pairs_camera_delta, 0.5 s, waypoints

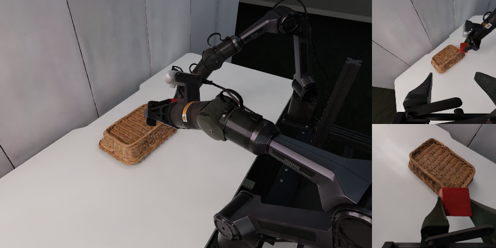R -38 -69 973, -56 67 49, -9 -64 76, 49. L -47 -24 650, -49 -5 87, 87 5 49, 99. Camera 703, 1 -77 -64

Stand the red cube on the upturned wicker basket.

R: position x=-86 y=+3 z=-13 rotation rx=-0.1 ry=+1.6 rz=-0.8 grip=-42 | L: position x=+3 y=-6 z=-18 rotation rx=+2.0 ry=-0.9 rz=-2.0 grip=-1
